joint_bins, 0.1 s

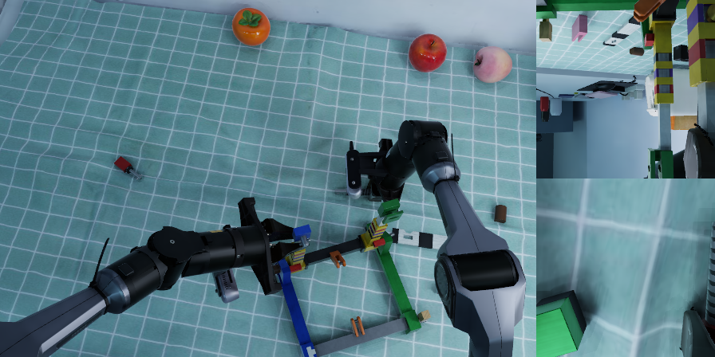R joints 14 137 -111 11 68 -89, 455 -133 15, -1 15 -99, 99 15 1, 17. L joints -33 82 -45 -89 24 -76, 274 2 192, 39 -77 -50, 90 43 3, 12. Camera -5 3 1022, 41 6 -91, 15 -99 0

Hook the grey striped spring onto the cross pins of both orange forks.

129 126 126 128 132 130 0 128 128 128 128 128 128 0
